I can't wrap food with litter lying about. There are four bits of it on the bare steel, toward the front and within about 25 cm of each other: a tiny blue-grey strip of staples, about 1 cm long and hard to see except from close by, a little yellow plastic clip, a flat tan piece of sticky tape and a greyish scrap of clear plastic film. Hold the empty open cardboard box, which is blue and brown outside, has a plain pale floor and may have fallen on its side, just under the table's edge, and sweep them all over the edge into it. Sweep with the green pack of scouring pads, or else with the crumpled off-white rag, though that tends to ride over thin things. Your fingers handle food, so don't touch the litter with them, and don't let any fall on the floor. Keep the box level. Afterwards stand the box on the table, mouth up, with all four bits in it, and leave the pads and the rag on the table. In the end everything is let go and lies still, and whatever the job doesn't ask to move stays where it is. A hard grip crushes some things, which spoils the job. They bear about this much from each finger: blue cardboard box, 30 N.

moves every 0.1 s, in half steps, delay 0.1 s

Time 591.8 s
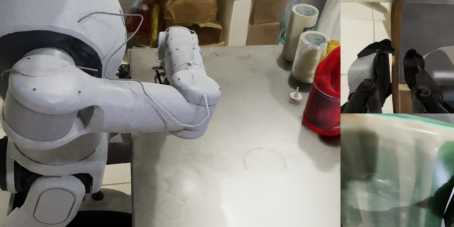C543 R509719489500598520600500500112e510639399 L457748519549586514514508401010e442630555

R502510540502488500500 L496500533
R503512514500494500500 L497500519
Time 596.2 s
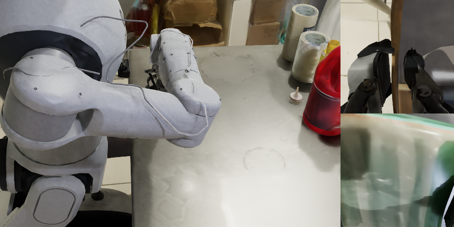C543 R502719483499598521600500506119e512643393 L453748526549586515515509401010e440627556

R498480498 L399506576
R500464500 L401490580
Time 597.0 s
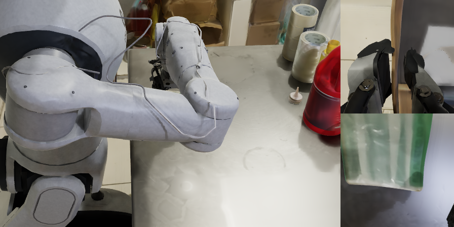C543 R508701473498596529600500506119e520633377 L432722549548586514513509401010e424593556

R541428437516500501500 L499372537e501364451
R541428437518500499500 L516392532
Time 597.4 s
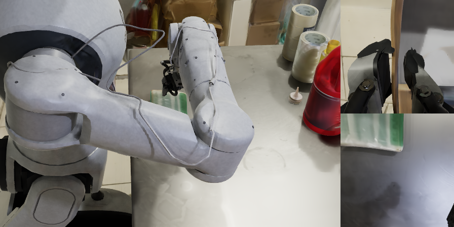C543 R515687459497591540600500506119e522628357 L436700556548586515515509401010e423569546

R526458465508500498500 L618484518
R511478484 L641496512
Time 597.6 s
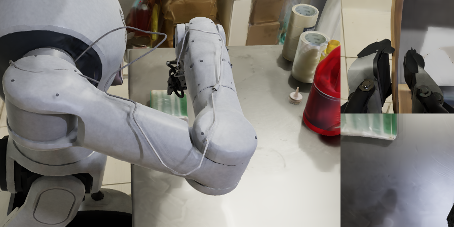C543 R518683456497590543600500506119e521626351 L446698558547587516515510402010e424565543

R507490495 L643496513499504494500
L643496511499504494500
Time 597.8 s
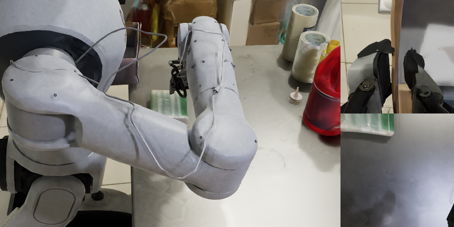C543 R518682455498590544600500506119e521625350 L459698560548587516515510402010e423565543

L641496512
L640496516
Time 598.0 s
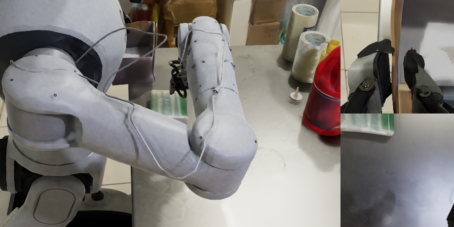C543 R518682455498590544600500506119e521625350 L473698561548587515515509401010e423567544

L638496516
L595512508
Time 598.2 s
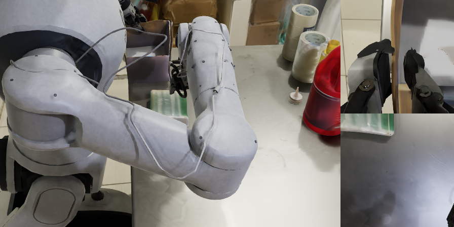C543 R519682455498590544600500506119e521625349 L486698563548587515514509401010e424571547

L552528504
L516534499
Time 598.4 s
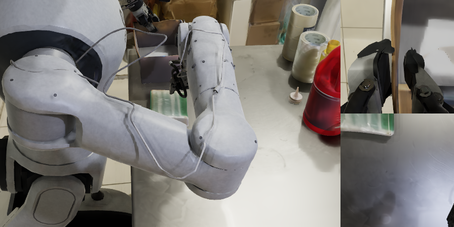C543 R519682455498590544600500506119e521625349 L492701564549586515514509401010e425575550

L506526499
Re502488498 L502514500
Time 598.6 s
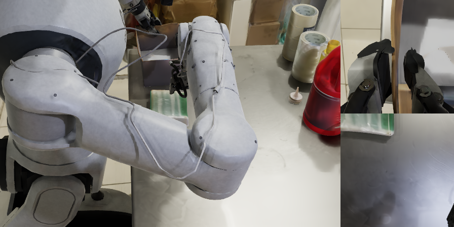C543 R519682455498590544600500506119e521625349 L492703564549586515514509401010e425578551

Re502488498 L500506500
hold
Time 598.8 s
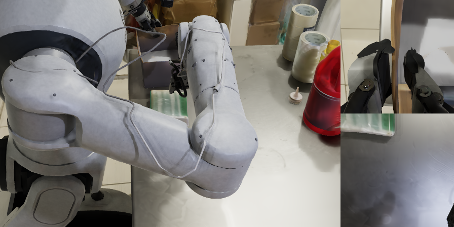C543 R519681455498590544600499506119e521624349 L492704564549586514514509401010e426579552

hold
hold
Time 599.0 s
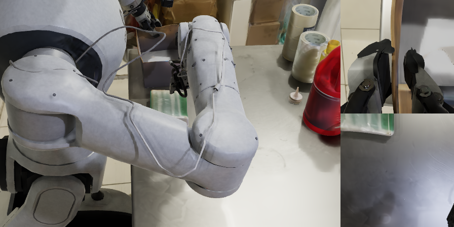C543 R519681455498590544600500506119e521624349 L492704564549586515514509401010e426579552

L500502500500500500515
L500502500500500500515
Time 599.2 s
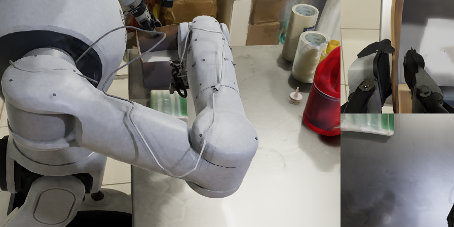C543 R519682455498590544600500506119e521624349 L492704564549586515514509401014e426579552

L500500500500500500510
hold
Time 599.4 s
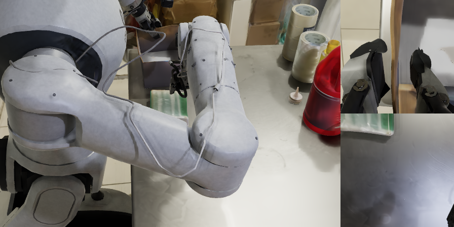C543 R519682455498590544600499506119e521624349 L492704564549586515514509401024e426579552

hold
hold
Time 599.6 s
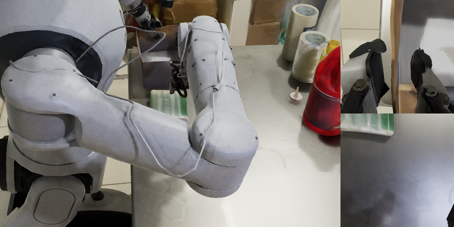C543 R519682455498590544600500506119e521624349 L492704564549586515514509401024e426578551

hold
L489482496500500500509
L478462494500500500509
L469438488500500500520
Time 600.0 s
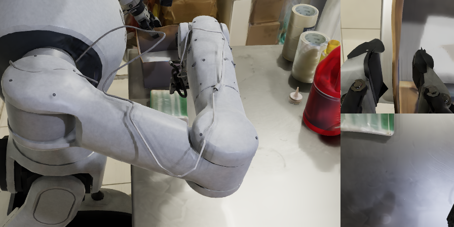C543 R519682455498590544600500506119e521624349 L490701563549586515514509401031e424574549

L464424482500500500516
L498420466500500500533
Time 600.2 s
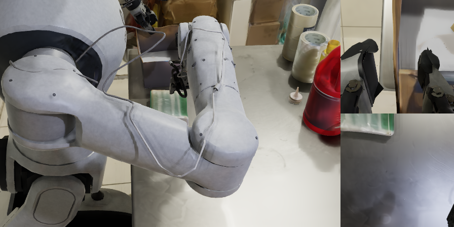C543 R519682455498590544600500506119e521624349 L486693562549586515513509401045e422568544

L536424452500498500526
L572424437500502498540
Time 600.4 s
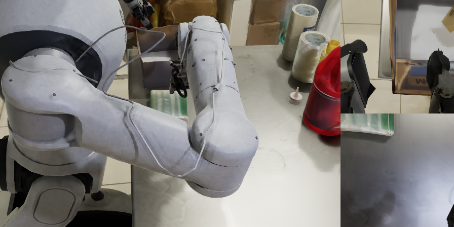C543 R519682455498590544600500506119e521624349 L489686558548586515515509402068e420563540

L587424434502502498528
L575440445502504498528
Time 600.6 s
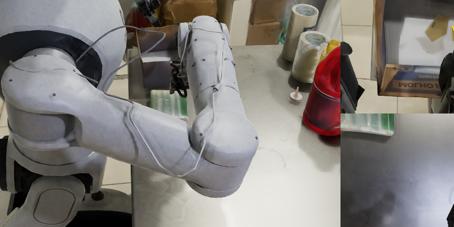C543 R519682455498590544600500506119e521624349 L497678552548586516516510402093e419561538

L557456457499504496515
L528478478500502498508
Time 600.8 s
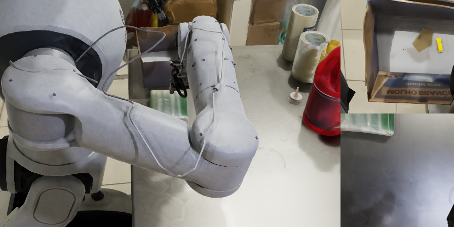C543 R519682455498590544600500506119e521624349 L502674548549586516515510402107e418561538

L510492490
L501500496
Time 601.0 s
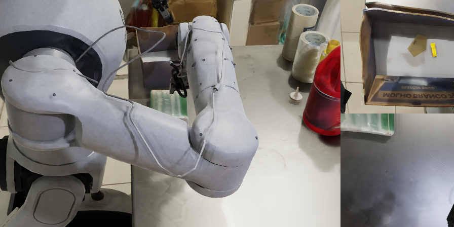C543 R519682455498590544600500506119e521624349 L504673547549586515514510401108e418561538

hold
hold
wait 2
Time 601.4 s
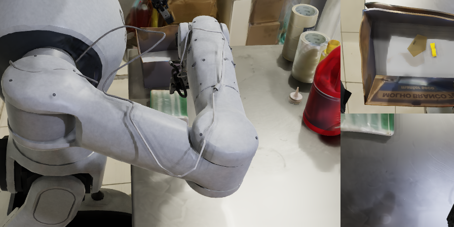C543 R519682455498590544600500506119e521624349 L504673546549586515514510401108e418561538

hold
hold
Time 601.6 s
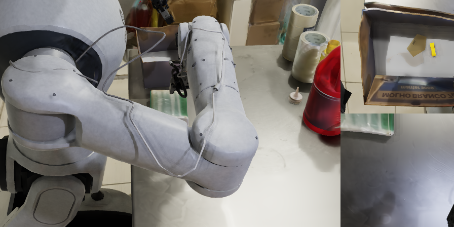C543 R519682455498590544600500506119e521624349 L504673546549586515514510401108e418561538

hold
hold
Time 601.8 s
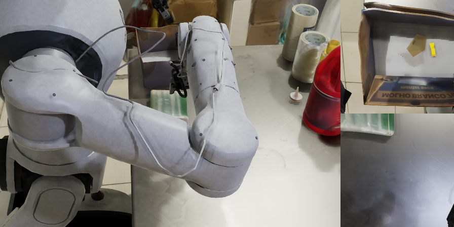C543 R519682455498590544600500506119e521624349 L504673546549586515514510401108e418561538

hold
hold
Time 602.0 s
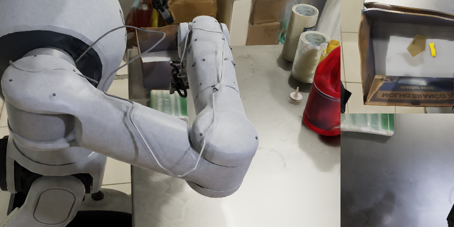C543 R519682455498590544600500506119e521624349 L504673546549586515514510401108e418561538

hold
hold
